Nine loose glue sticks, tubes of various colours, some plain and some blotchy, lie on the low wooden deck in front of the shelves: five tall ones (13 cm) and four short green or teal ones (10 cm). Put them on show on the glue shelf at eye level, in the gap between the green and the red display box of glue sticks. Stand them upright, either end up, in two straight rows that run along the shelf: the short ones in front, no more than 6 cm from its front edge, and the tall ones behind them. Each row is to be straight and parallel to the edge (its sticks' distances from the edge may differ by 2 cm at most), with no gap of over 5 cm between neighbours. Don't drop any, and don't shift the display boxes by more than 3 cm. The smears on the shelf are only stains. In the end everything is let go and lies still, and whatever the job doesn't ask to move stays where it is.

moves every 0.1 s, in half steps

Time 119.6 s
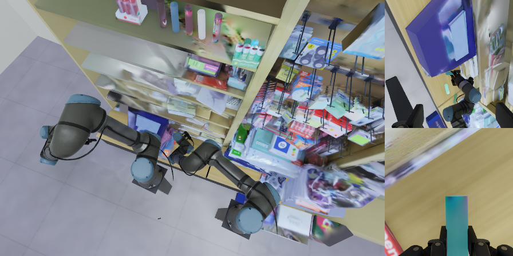C569 R481962393514598510561500421027 L345823367558577526545443569087

R494412496508494508490
R494406492510492509490
R497416493510492509490
R498430494509492507490
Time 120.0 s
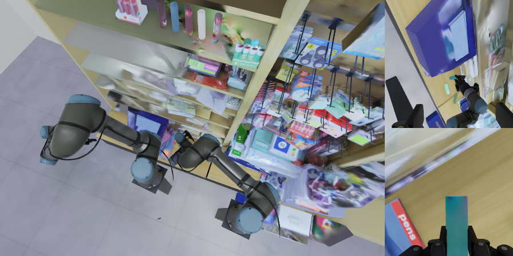C569 R481947391509598516565507424027 L345823367558577526545443569087

R498450496507494506490
R497460497507494506490
R496478502503496503490
R496488502
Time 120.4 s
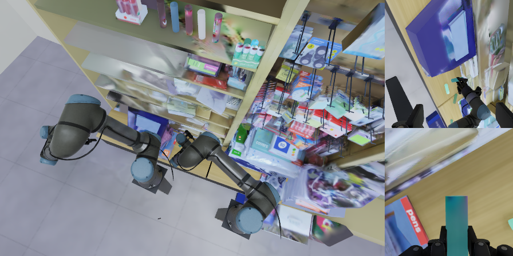C569 R481941390506598520567511426027 L345823367558577526545443569087

R495494504
R495494504
R495496504
R495496504
R497496503
